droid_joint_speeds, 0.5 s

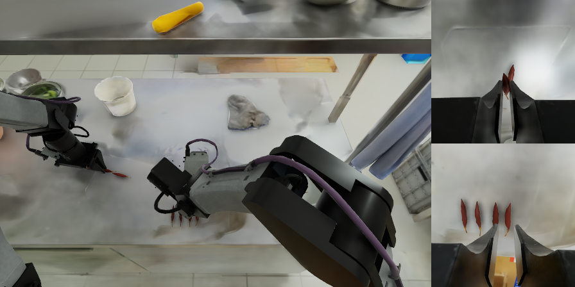R joints 58 128 74 -15 22 50, 264 49 61, 48 8 -87, 9 -100 -4, 20. L joints 14 126 70 -31 0 -70, 363 356 55, 6 2 -100, 99 -10 6, 8. Camera 23 -28 700, 58 4 -82, 7 -100 -1

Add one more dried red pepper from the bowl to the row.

[0.00, -0.01, -0.01, 0.00, 0.00, -0.02, 0.76, 0.00, 0.00, 0.00, 0.00, 0.00, 0.00, 0.93]
